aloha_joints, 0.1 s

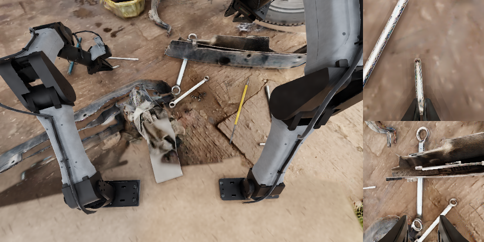R joints 2 125 143 -78 -17 24, 502 -171 278, 46 30 -83, -20 -88 -43, 29. L joints 18 159 138 -67 37 90, 530 309 14, 22 -56 -80, -95 -31 -4, 7. Camera 55 1 598, 33 -3 -94, -3 -100 2
[0.322, 2.770, 2.415, -1.175, 0.640, 1.571, 0.07, 0.039, 2.189, 2.500, -1.364, -0.291, 0.426, 0.30]

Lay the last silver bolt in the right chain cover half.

[0.314, 2.754, 2.490, -1.260, 0.619, 1.567, 0.00, 0.047, 2.201, 2.518, -1.398, -0.332, 0.343, 0.31]
